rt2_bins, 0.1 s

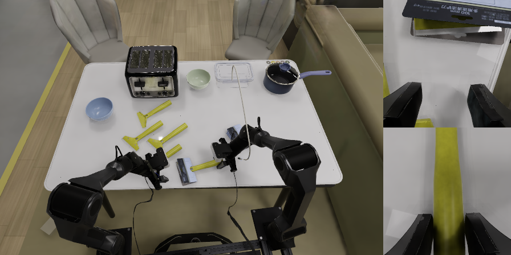R 293 -117 17, -10 46 -88, 98 20 -1, 27. L 249 123 34, 12 -44 -89, -95 -30 2, 39. Camera -86 27 906, 54 -4 -84, -6 -100 0

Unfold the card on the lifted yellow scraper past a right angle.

0 130 128 129 128 126 128 255 128 128 128 128 128 128 130
